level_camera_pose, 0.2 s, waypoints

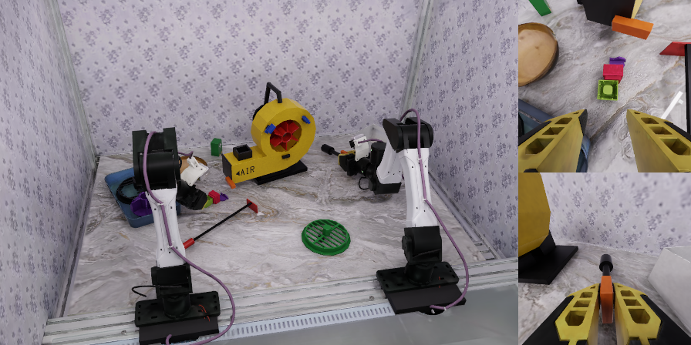R 290 889 1333, -50 16 85, 86 -2 51, 12. L -194 893 1102, 37 77 52, 77 5 -63, 49. Camera 941, 0 58 81, 100 0 0
R572722583450516585586498551012 L451723525537577552577505437049

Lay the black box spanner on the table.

R573725584449516585586501551000 L452720528537576553575509435049
